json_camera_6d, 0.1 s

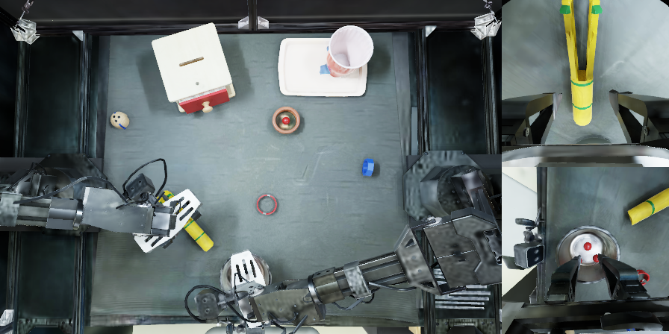R -13 260 786, -17 12 98, -25 -97 7, 33. L -154 134 780, 12 17 98, 74 -67 3, 51. Camera 849, -1 -8 -100
{"right": {"position": [-0.013, 0.260, 0.786], "rotation": [-0.953, 0.233, -0.195, -0.251, -0.965, 0.073], "gripper": 0.033}, "left": {"position": [-0.154, 0.134, 0.780], "rotation": [-0.665, -0.718, 0.207, 0.737, -0.675, 0.027], "gripper": 0.051}}

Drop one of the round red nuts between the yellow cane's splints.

{"right": {"position": [-0.018, 0.262, 0.777], "rotation": [-0.949, 0.229, -0.217, -0.249, -0.966, 0.073], "gripper": 0.033}, "left": {"position": [-0.158, 0.133, 0.781], "rotation": [-0.663, -0.719, 0.208, 0.739, -0.673, 0.032], "gripper": 0.052}}
